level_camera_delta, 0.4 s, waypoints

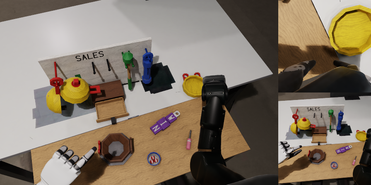R 283 803 459, -1 100 1, 12 -1 99, 32, tips -31 83 170, -32 136 177, -32 98 117, -52 101 114, -69 103 109. L -126 617 171, 67 15 72, 29 -96 -7, 44, tips -7 81 174, -7 142 186, 6 98 122, 25 101 123, 44 103 122. Camera 862, 0 87 50, 100 0 0

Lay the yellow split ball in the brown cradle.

R467524519505476501506i500499500 L500500500500500500498t500499500i500501500
